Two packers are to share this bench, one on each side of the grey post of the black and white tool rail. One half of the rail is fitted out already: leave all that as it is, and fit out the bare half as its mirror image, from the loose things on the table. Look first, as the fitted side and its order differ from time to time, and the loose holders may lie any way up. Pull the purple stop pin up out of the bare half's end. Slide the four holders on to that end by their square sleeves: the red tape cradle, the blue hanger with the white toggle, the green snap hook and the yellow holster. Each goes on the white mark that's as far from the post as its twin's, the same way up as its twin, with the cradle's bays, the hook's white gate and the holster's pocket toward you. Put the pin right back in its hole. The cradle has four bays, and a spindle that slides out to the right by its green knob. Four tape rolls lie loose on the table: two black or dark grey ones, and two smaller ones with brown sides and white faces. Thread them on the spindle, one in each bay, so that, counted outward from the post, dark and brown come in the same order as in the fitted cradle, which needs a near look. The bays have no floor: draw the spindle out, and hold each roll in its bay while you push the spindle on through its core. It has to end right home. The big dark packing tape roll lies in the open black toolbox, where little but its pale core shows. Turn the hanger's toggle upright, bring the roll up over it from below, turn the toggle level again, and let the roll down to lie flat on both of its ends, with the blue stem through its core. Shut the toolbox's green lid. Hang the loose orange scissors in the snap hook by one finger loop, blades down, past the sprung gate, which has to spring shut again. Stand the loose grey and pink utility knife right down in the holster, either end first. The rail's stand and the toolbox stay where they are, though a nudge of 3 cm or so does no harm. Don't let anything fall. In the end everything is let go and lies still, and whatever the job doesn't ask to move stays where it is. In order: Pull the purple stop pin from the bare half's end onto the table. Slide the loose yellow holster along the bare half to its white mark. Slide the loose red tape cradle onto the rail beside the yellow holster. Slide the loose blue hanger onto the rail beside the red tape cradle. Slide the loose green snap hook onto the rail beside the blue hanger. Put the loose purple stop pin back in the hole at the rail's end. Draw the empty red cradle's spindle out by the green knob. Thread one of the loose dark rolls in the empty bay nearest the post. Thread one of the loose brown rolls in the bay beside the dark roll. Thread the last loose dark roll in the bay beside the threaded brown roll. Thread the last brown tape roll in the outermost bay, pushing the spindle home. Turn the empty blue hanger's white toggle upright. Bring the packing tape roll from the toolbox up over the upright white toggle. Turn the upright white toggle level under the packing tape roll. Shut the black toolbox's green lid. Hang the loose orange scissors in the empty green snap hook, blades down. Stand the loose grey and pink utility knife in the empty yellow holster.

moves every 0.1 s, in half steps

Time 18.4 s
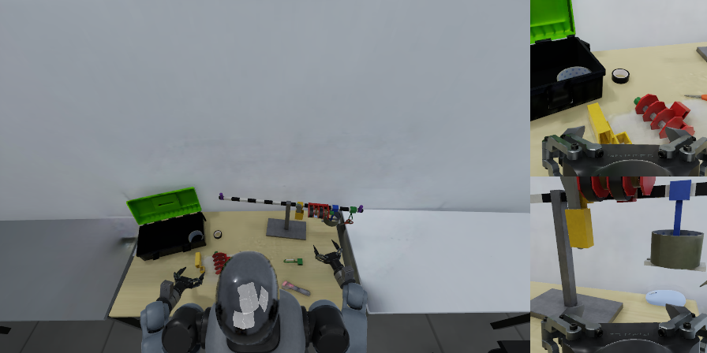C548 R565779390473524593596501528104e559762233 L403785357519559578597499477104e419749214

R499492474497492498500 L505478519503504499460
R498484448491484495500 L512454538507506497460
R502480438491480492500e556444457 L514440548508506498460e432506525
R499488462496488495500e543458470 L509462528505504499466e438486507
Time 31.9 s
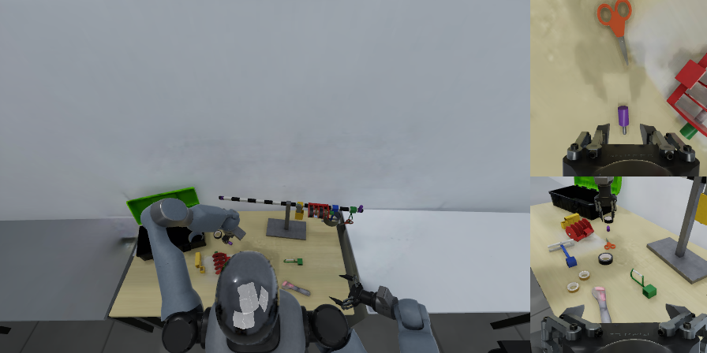C548 R563762329433558546557501582104e588697210 L435801401484597516438503422042e404656354

L479488481503536499500e466478475
L481488482504536500500
L482486480504536500500
L480488479503536499500
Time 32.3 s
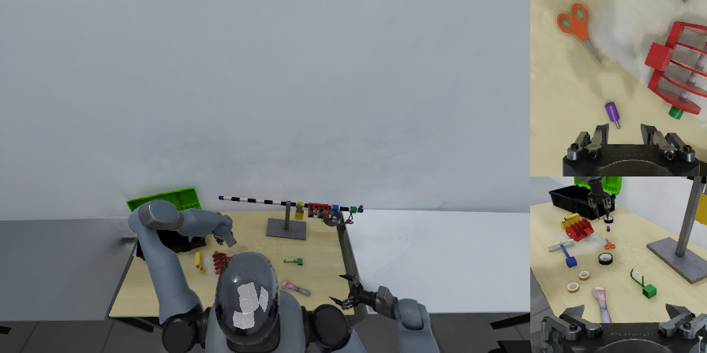C548 R563762329433558546557501582104e588697210 L431798398490597523419505441042e399651349

L480488479503536499500
L480488479504536498500
L480488479504536498500
L479488476504534498500
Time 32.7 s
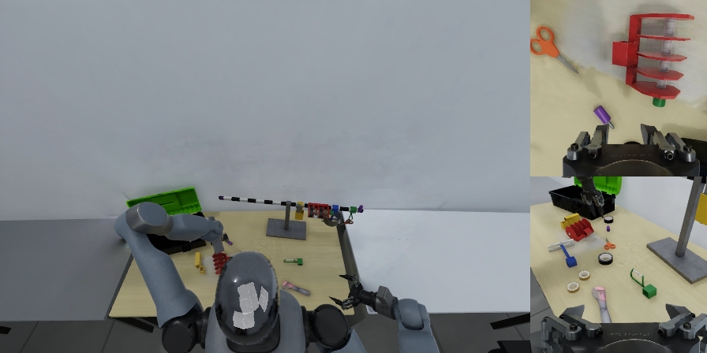C548 R563762329433558546557501582104e588697210 L427796395498596528406508466042e393646342

L481488477504536498500e460486462
L479488476504536498500e457490458
L479488476505534496500
L479488476505534496500
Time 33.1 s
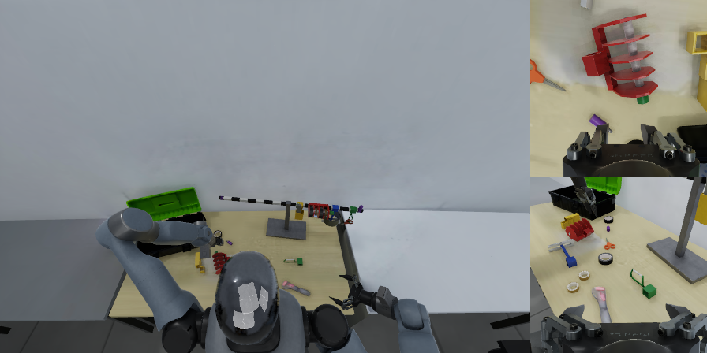C548 R563762329433558546557501582104e588697210 L423794391508595530401511493042e385644334

L479490476505534496500
L478490478505534496500
L478490475505534496500
L478490478508534495500
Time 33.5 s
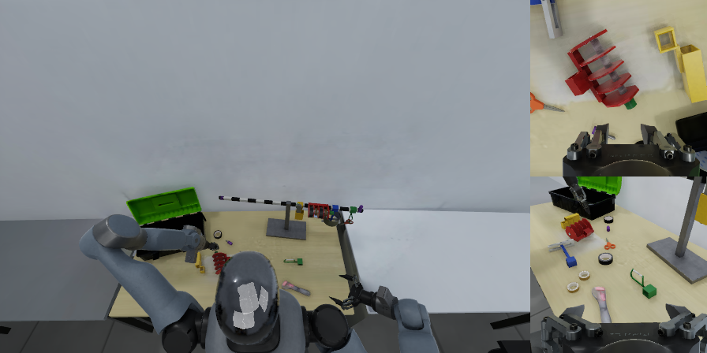C548 R563762329433558546557501582104e588697210 L419792387519593531403513521042e379642326

L479492476506534494500
L478492475506534494500
L473492479508534495500e468504460
L475492480508532495500e469508463
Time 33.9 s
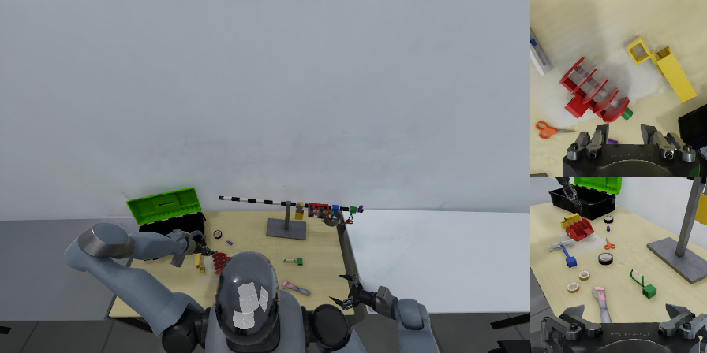C548 R563762329433558546557501582104e588697210 L415791381531591528413516547042e374642319

L476492481509532493500
L476494481509534493500
L473496479509532493500
L472498481510532494500
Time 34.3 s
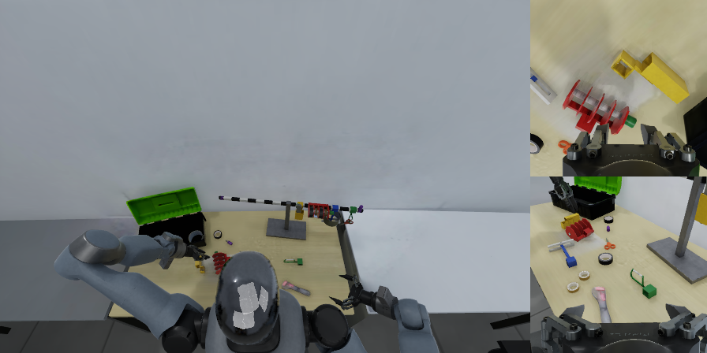C548 R563762329433558546557501582104e588697210 L411790376543587523429516569042e370644314

L473500479510534494500
L474500477511534493500
L471502478511532493500
L472504476511532493500
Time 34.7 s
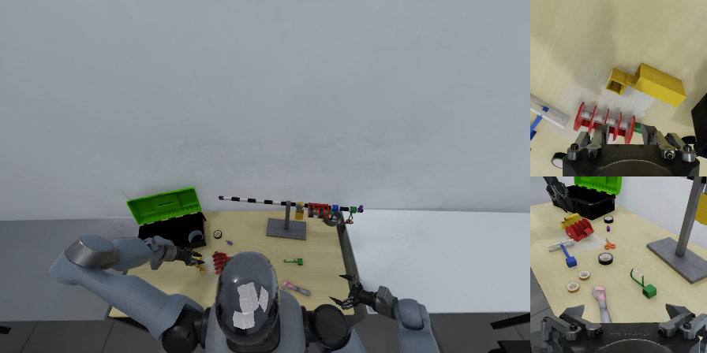C548 R563762329433558546557501582104e588697210 L407790370553583518450513586042e366647312

L472506476513532494500
L473510475512528496500
L477510479509524496500
L482508483508520495500
